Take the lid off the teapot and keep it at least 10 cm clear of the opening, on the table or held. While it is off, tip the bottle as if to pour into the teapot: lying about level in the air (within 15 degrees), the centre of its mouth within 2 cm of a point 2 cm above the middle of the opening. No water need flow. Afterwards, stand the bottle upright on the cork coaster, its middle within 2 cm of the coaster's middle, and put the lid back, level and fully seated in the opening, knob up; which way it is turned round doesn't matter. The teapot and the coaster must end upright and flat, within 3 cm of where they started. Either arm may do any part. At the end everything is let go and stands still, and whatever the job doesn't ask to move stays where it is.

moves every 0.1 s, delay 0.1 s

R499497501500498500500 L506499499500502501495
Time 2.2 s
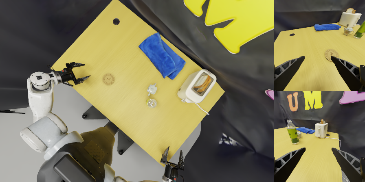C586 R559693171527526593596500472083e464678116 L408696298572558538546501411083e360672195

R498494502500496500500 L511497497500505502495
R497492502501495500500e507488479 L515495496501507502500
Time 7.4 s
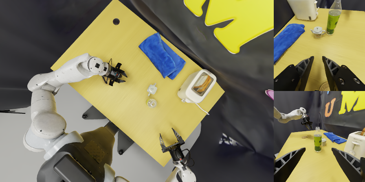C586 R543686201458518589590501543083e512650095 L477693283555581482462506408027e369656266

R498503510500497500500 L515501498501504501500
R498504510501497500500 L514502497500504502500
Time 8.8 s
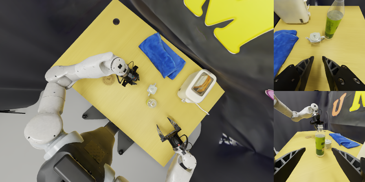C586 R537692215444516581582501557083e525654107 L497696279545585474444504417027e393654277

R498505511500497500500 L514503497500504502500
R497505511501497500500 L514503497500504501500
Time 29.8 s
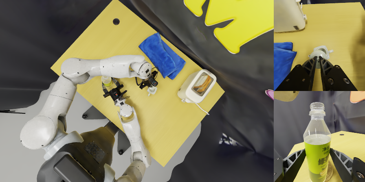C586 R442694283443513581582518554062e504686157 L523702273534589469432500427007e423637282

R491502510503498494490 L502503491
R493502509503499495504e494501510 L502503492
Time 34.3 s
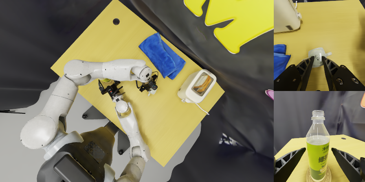C586 R437698287442515580581500559082e504686162 L522706269533589467430500429024e423639281

R520469471 L484472520
R518469472 L484474518
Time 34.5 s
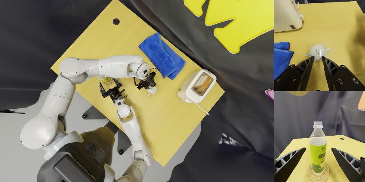C586 R442692281442515580581500559082e508685157 L518701273533589467430500429024e419636283

R510482484e504499483 L491484511
R503493495e497501493 L498494505
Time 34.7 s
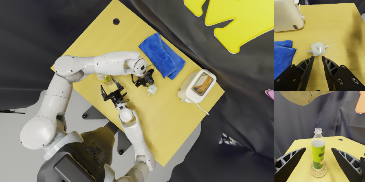C586 R445687277442515580581500559082e510684153 L516697276533589467430500428024e417634284

hold
hold
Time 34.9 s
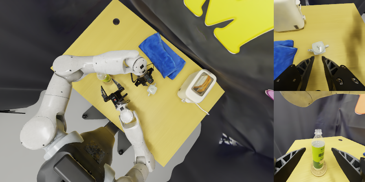C586 R446686276442515580581500559082e510684152 L515696277533589468430500428024e416634284

hold
hold
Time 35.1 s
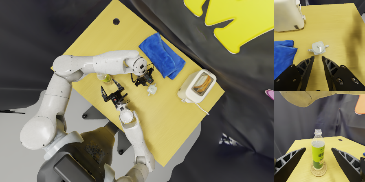C586 R446686276442515580581500559082e510684152 L515696277533589467430500428024e416634284

hold
hold
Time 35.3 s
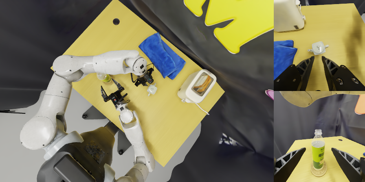C586 R445686276442515580581500559082e510684152 L515696277533588467430500428024e416634284

hold
hold
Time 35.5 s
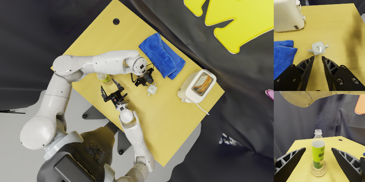C586 R445686276442515580581500559082e510684152 L515696277533588467430500428024e416634284

hold
hold
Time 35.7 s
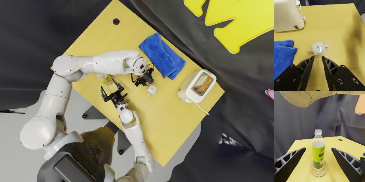C586 R445686276442515580581500559082e510684152 L515696277533588467430500428024e416634284

hold
hold
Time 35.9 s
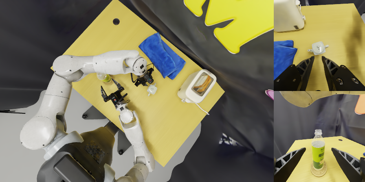C586 R445686276442515580581500559082e510684152 L515696277533588467430500429024e416634284

hold
hold
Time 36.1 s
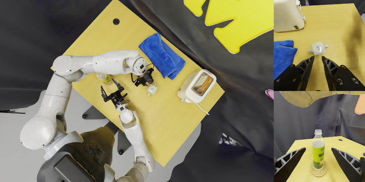C586 R445686276442515580581500559082e510684152 L515696277533588467430500428024e416634284

done
